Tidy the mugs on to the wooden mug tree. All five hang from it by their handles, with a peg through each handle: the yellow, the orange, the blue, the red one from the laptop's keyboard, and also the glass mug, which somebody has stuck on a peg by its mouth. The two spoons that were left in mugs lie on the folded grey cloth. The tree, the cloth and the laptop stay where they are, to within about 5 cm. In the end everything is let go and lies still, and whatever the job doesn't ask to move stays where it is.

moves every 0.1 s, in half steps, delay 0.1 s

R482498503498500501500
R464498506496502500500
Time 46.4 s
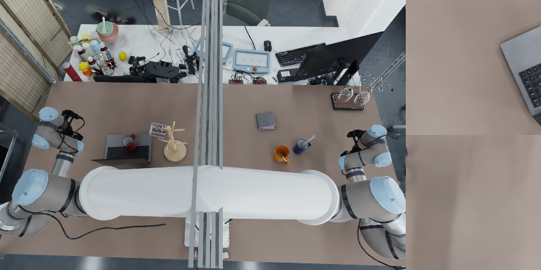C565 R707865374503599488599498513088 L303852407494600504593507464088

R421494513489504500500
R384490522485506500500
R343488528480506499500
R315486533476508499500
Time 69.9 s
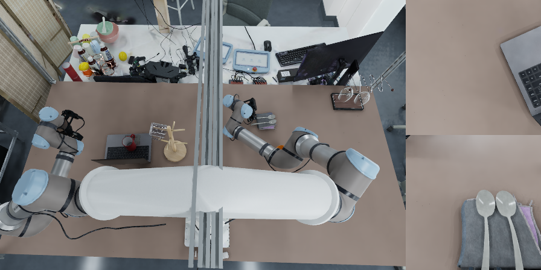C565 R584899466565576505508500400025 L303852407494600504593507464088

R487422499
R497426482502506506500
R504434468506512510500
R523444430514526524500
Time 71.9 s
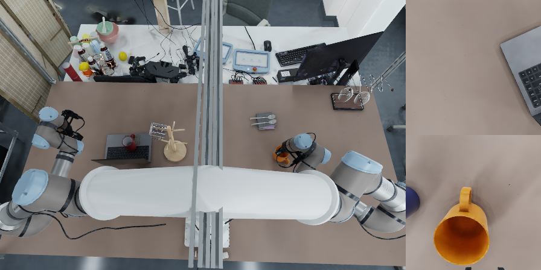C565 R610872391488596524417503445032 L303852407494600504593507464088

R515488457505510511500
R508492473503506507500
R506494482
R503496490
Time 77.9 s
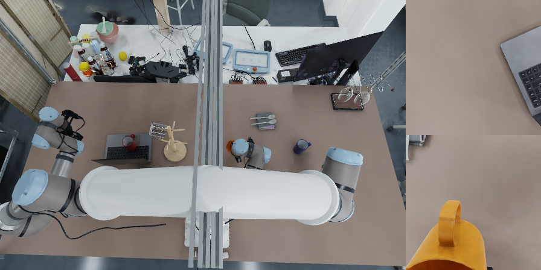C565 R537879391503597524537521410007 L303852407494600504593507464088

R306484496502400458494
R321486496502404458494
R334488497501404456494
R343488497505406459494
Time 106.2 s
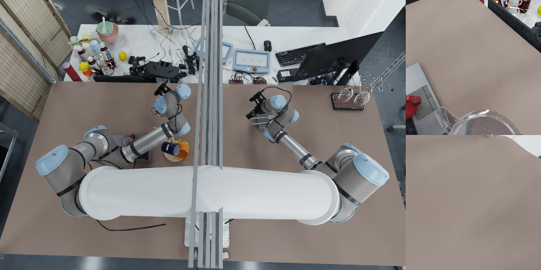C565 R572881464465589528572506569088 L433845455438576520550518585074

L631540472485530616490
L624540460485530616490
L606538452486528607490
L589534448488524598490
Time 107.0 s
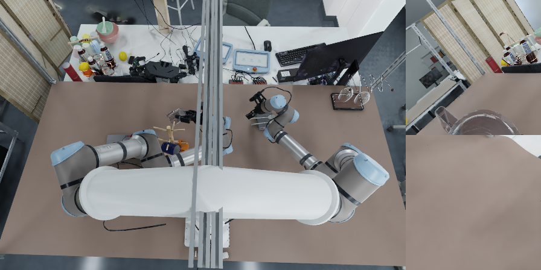C565 R572881464465589528572506569088 L455854446406511531531562572074

L512508478499504518490
L509506485499502509490
L507504491
L506502493
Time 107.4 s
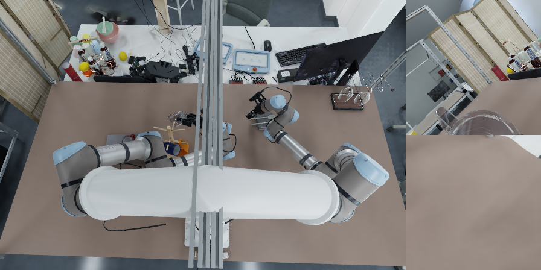C565 R572881464465589528572506569088 L455854444406505532528564571074

L505502496
L505500496
L506500498
L504500498
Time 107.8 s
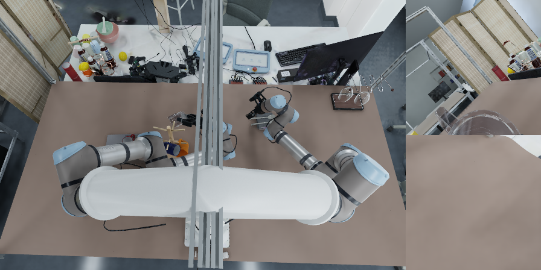C565 R572881464465589528572506569088 L456855443406504533527564571074

hold
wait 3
L498502490
L497504482
L493506468
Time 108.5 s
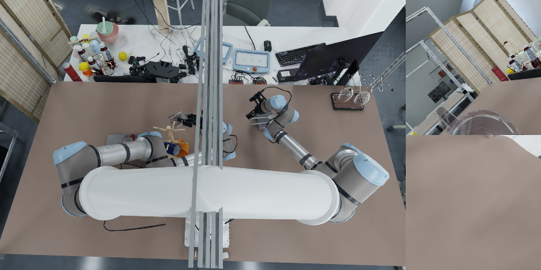C565 R572881464465589528572506569088 L457854443406504533528564571074

L488512460
L487514451
L484514446
L485514443
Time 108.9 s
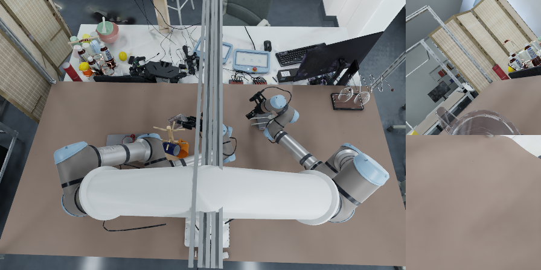C565 R572881464465589528572506569088 L456855438406504533528564571074

L485514443
L486518450
L485522454
L488524466
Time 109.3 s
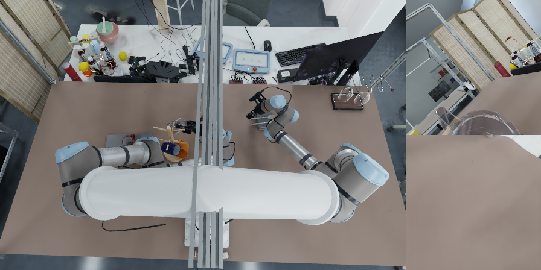C565 R572881464465589528572506569088 L454857431406504533528564571074

L490524476
L494520485
L494514492
L496510495
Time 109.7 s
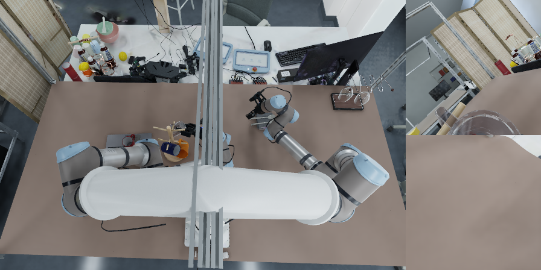C565 R572881464465589528572506569088 L454859429406505533528564571074

L495506498
L495504498
L495504498
L496504500
hold
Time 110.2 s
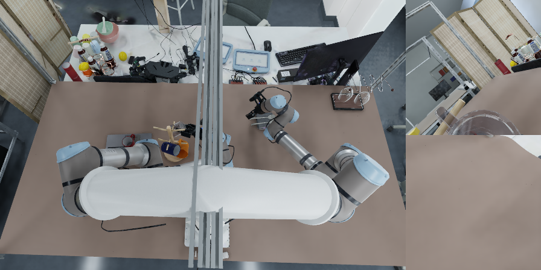C565 R572881464465589528572506569088 L453860428406504533528564571074

hold
hold
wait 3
L502498499500500500514
L502498499500500500513
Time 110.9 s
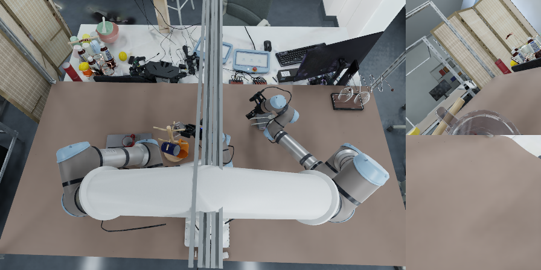C565 R572881464465589528572506569088 L453860428406504533528564571074

L502498499500500500513
L502498499500500500513
L502498499500500500512
hold
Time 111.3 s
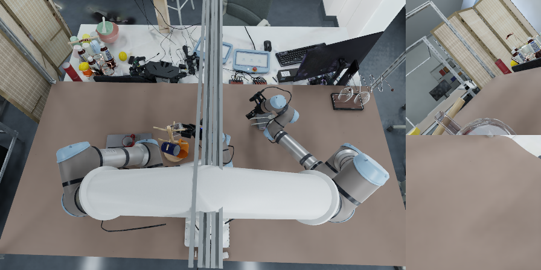C565 R572881464465589528572506569088 L453860428406504533528564571087

L521498493
L538498487
L557498481
L572498475
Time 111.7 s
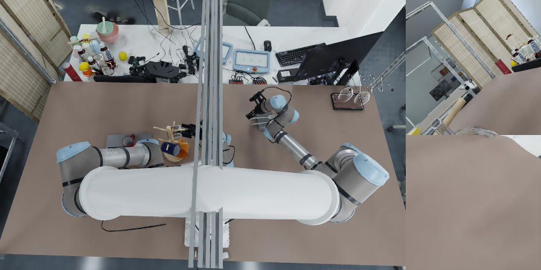C565 R572881464465589528572506569088 L456860427406504533527564571087

L567484490493496494500
L560470503487492488500
L534442531471486473500
L512416556457480459500
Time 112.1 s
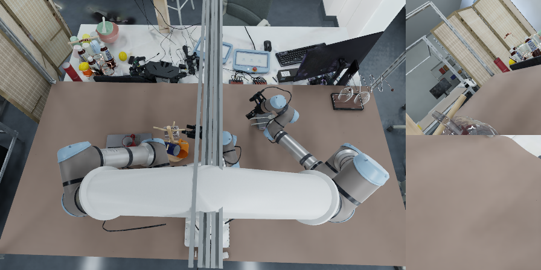C565 R572881464465589528572506569088 L464858426405508530528566569087

L472396568446482442500
L442386569436488429500
L396394558433500422500
L364402543433510415500
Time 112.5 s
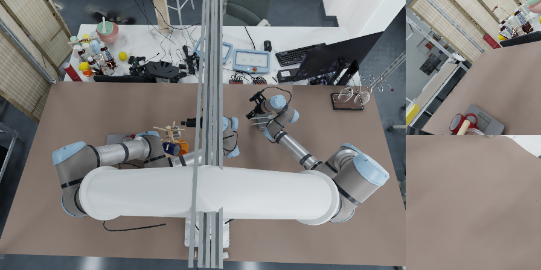C565 R572881464465589528572506569088 L460846434409537517540573556087

L332420522436522414500
L310436505438532413500
L293460486442540418500
L284478470445546423500
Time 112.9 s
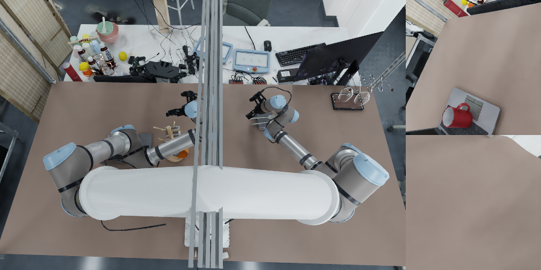C565 R572881464465589528572506569088 L440837437429570509569565532087

L283502457447548429500
L284520448447550435500
L288544442448548441500
L293562438447548446500
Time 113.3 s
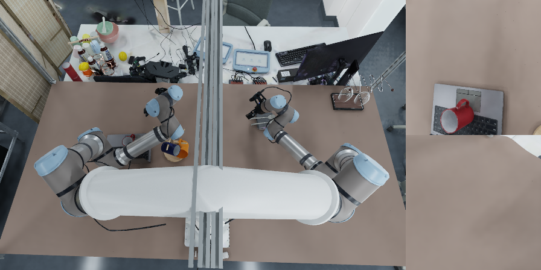C565 R572881464465589528572506569088 L414838432454589502589546503087

L306586439448544452500
L316606442447540455500
L342616448448532459500
L363620457451526464500
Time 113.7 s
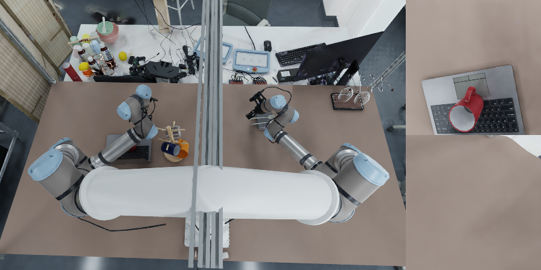C565 R572881464465589528572506569088 L391849425472595487594525478087

L391610467457518468500
L414600475461514475500
L437580483470510480500
L452564487476506484500
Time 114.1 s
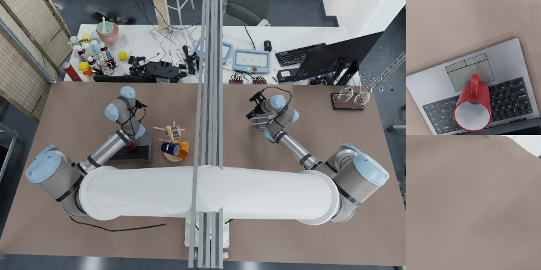C565 R572881464465589528572506569088 L379862421482594472594508468087

L466546492484504487500
L476534495487502490500
L484520498493502494500
L488512498
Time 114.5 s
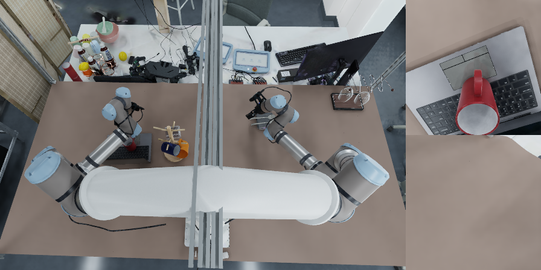C565 R572881464465589528572506569088 L375868420486593465594501466087

L491506499
L494504500
L494502500
L494502500
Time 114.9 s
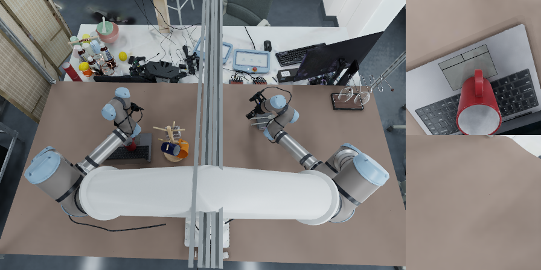C565 R572881464465589528572506569088 L375869420487593465594500465087

L496500500
hold
hold
hold
hold
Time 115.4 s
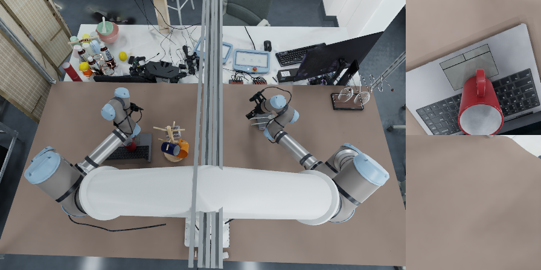C565 R572881464465589528572506569088 L374869420487593465594500465087

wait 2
L500516496
L500532489
L499560481499502498500
L497586471
L493590468
L491588467
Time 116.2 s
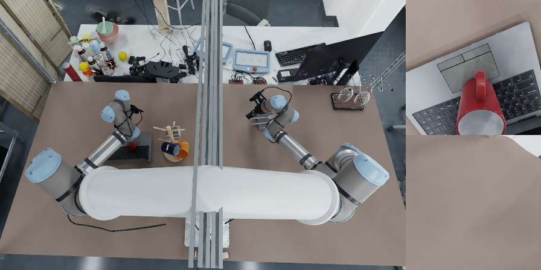C565 R572881464465589528572506569088 L374876418487593465594500465087

L492580469
L490574471
L492566475
L493558477
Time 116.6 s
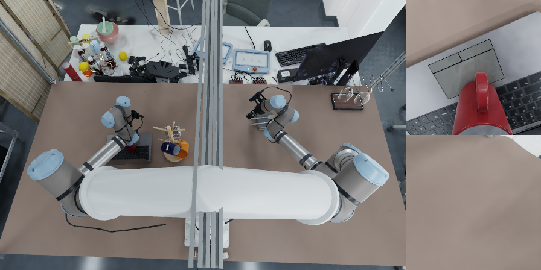C565 R572881464465589528572506569088 L373885414487593465593500464087

L494546481
L496536484
L497526488
L497516493
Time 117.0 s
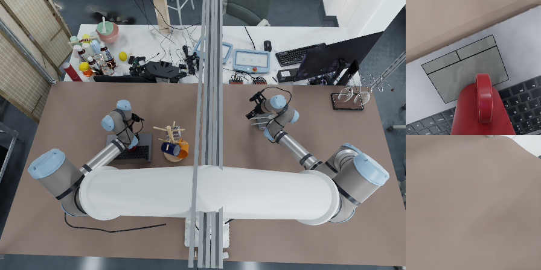C565 R572881464465589528572506569088 L372890412487593465593499465087

L498510494
L498508496
L499506498
L501504497
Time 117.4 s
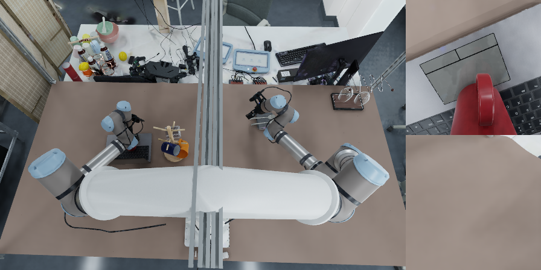C565 R572881464465589528572506569088 L372891412487593465593499465087

L501504497
hold
hold
hold
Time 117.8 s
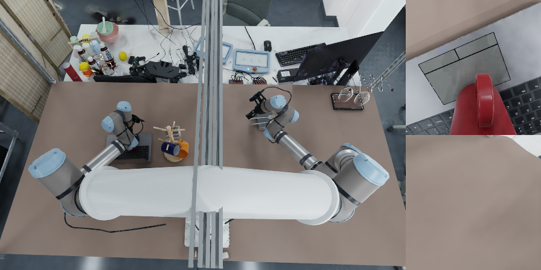C565 R572881464465589528572506569088 L372891412487593465593500464087

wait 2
L499498503500500500460
L499498503500500500460
L499496503500500500460
L501494502
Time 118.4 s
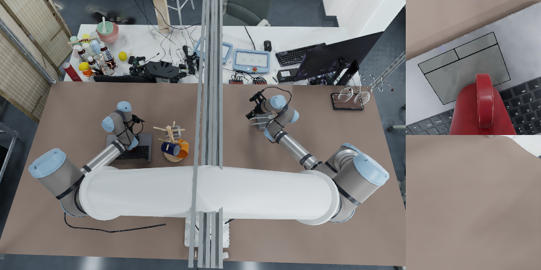C565 R572881464465589528572506569088 L372891412487593465593500464073

L501478502500500500460
L501462502500500500460
L510428498500498506460
L519398494500496511460
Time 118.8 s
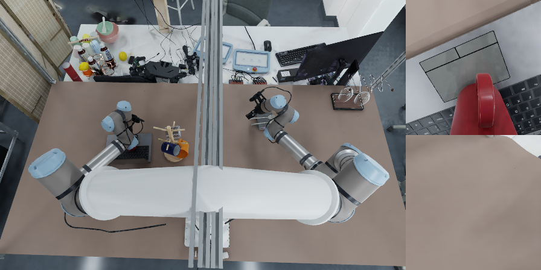C565 R572881464465589528572506569088 L372889411487592464593500465071

L539362484499492520490
L555332477500490526490
L570312471502488532490
L582300468506488534490
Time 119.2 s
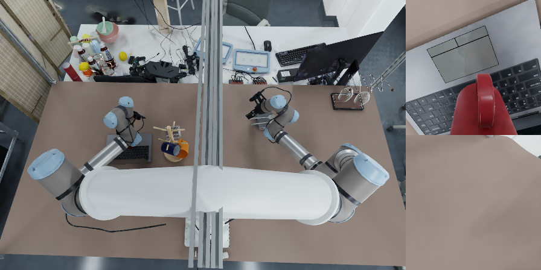C565 R572881464465589528572506569088 L377872410480591463594508468071

L592296466509488533490
L598296466514488533490
L606298467517488532490
L614302466520488528490
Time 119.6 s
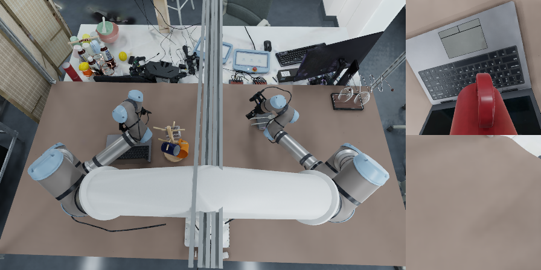C565 R572881464465589528572506569088 L388848406469589466594523473071

L625310468526488526490
L632314469529488523490
L644324471536488520490
L653332474541488516490
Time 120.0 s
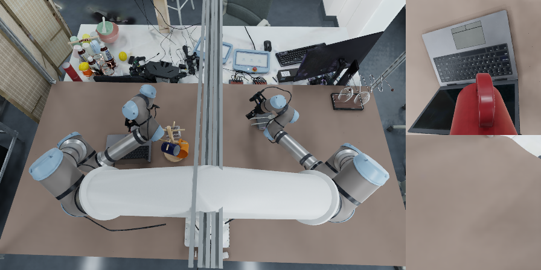C565 R572881464465589528572506569088 L404825403461588473592535481071

L667348475546488511490
L678360476550488505490
L693384479556488499490
L703402483562486492490
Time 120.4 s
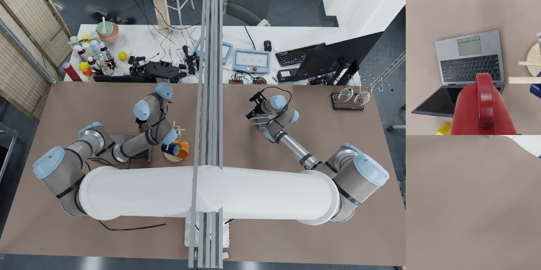C565 R572881464465589528572506569088 L424807400457590489590542493071

L715432485566486486490
L722458488569484478490
L726494491570484471490
L726524493570484465490
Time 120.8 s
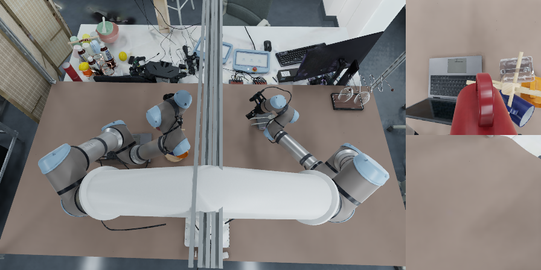C565 R572881464465589528572506569088 L450800399462592512592537510071

L717562497568484459490
L707592499565484454490
L678626502560484451490
L650652503553486450490
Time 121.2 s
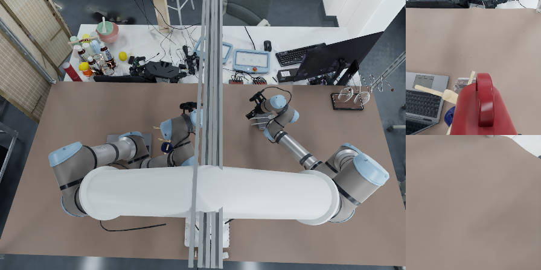C565 R572881464465589528572506569088 L475808399476590536596517523071

L597660503544488456490
L552660505536490461490
L504634505525494472490
L473608507518496480490
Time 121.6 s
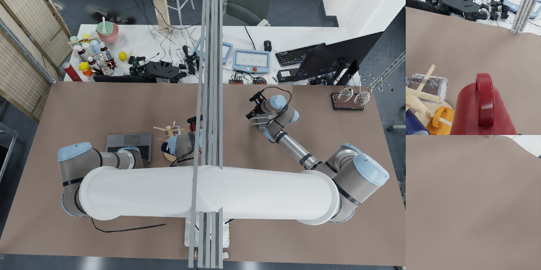C565 R572881464465589528572506569088 L486827400489585551596495529071

L459576506512498487490
L457552505507498491490
L462534503504500494490
L468522502
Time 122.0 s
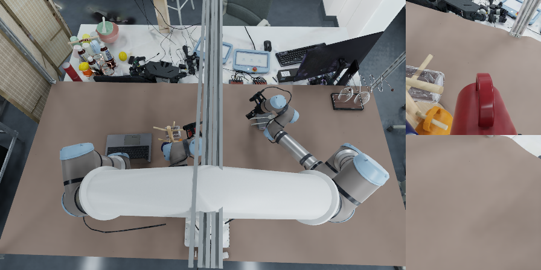C565 R572881464465589528572506569088 L482836401493583555595488529071

L478512500
L485506500
L492502501
L496500500
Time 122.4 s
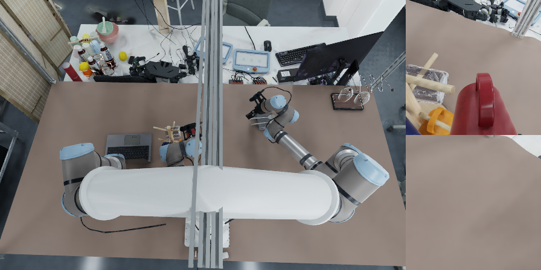C565 R572881464465589528572506569088 L479838401494583555595488529071

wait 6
L493504503
L483510505499500498490
L472514505
L461516505
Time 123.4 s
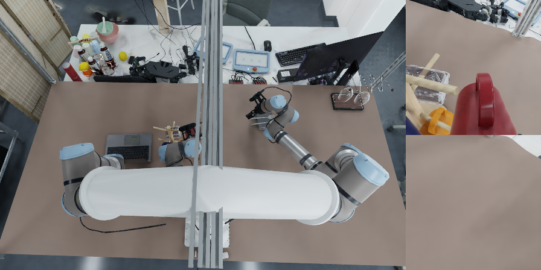C565 R572881464465589528572506569088 L478838401495583556595487529071

L452518505
L448520504
L446520505
L446520505
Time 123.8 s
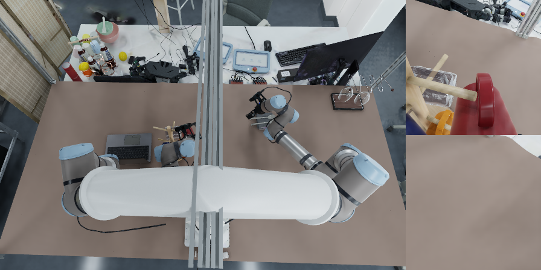C565 R572881464465589528572506569088 L472840402495583555595486529071

L452524505
L456526503
L468528502
L479526502
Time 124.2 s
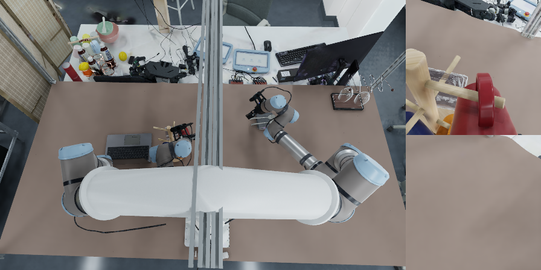C565 R572881464465589528572506569088 L466843402495583555595486529071

L487520501
L494514500
L498510501
L498506501
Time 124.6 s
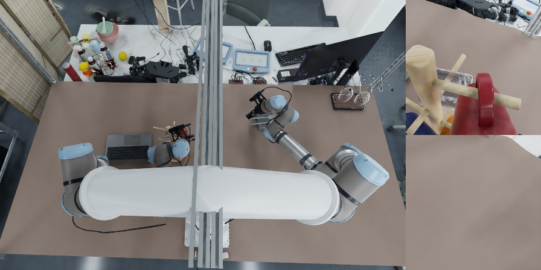C565 R572881464465589528572506569088 L465845402495583555595486529071

L500504500
hold
hold
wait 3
L500500500498500501517
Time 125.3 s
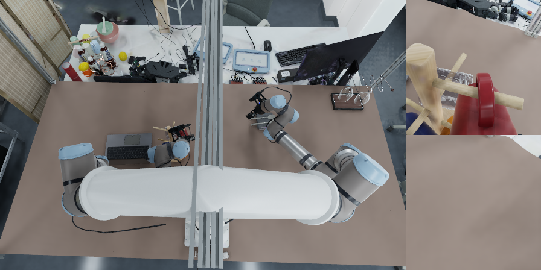C565 R572881464465589528572506569088 L465846402495583555595487529071

L501498497500500500517
L500498500500500500517
L500496500500500500517
L500496500500500500515
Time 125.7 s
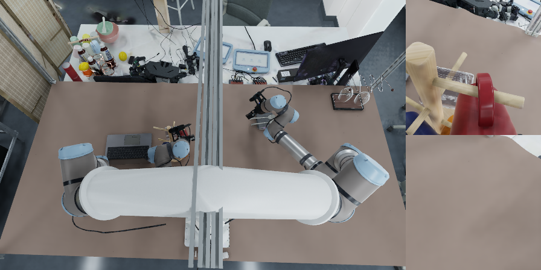C565 R572881464465589528572506569088 L465846402495583555595487529088

hold
L502480488
L502464478
L503448466
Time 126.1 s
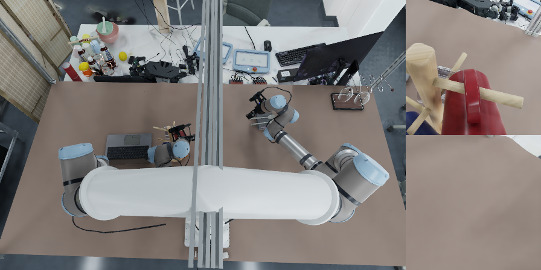C565 R572881464465589528572506569088 L465845402495583555595487529088

L504438457
L481448447498494496500
L457460438498488494500
L413480419494476490500
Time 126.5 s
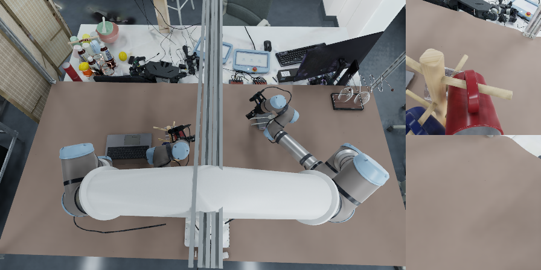C565 R572881464465589528572506569088 L464838396495584555594486530088

L376498404489466485500
L342514390486454482500
L319526382483446481500
L307536378481438480500
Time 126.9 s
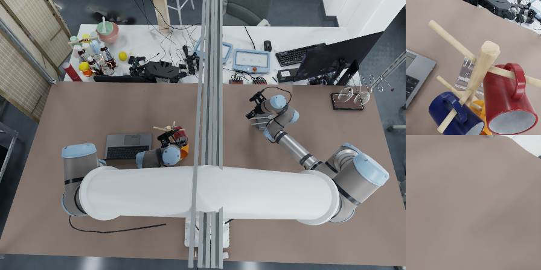C565 R572881464465589528572506569088 L449838385492586550588482545088

L299542379480432482500
L295548381478426483500
L294552384477422486500
L294558388478416488500
